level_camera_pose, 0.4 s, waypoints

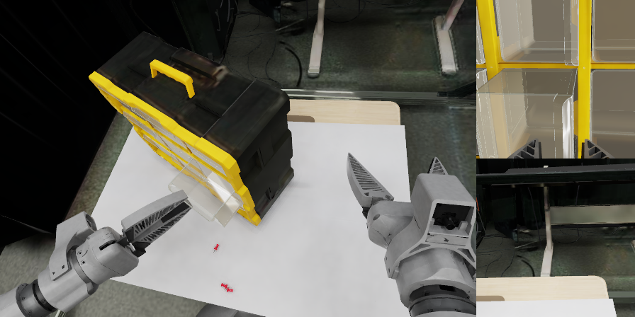R 173 448 229, 15 43 89, 98 2 -17, 119. L -197 445 183, 79 14 60, 11 -99 8, 29. Base. Camera 640, -17 85 51, 98 20 0
R543612307515543589598502483119 L451611296579514560511401508029 B500500500

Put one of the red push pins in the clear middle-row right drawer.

L445611291577521560523403504030
